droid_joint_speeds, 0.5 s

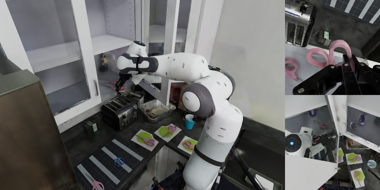R joints 13 -3 -9 -109 17 127 -41, 630 99 531, 33 27 -90, -60 80 2, 9. Camera -211 460 1067, 71 -46 -54, -55 -84 0

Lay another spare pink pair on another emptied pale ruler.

[-0.13, -0.59, 0.13, -0.82, -0.11, 0.26, 0.26, 1.00]
